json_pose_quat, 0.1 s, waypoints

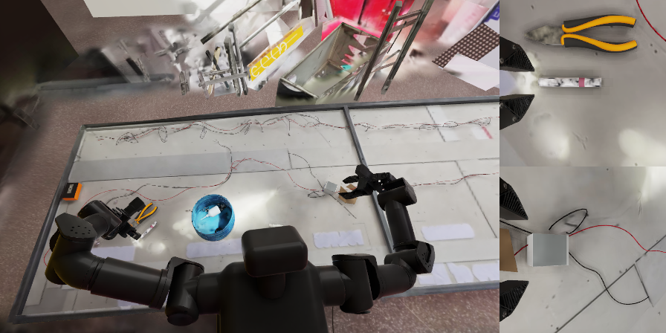R 455 -448 73, 26 48 -83, 88 -48 0, 72. L 278 577 55, 0 0 -100, -67 -75 0, 28. Camera -21 60 1229, 48 -3 -88, -5 -100 1
{"right": {"position": [0.455, -0.448, 0.073], "rotation": [0.146, -0.823, -0.489, -0.248], "gripper": 0.072}, "left": {"position": [0.278, 0.577, 0.055], "rotation": [0.001, -0.934, 0.356, -0.002], "gripper": 0.028}}

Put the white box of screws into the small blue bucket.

{"right": {"position": [0.465, -0.426, 0.056], "rotation": [0.148, -0.823, -0.489, -0.249]}, "left": {"rotation": [-0.001, -0.933, 0.360, -0.006]}}
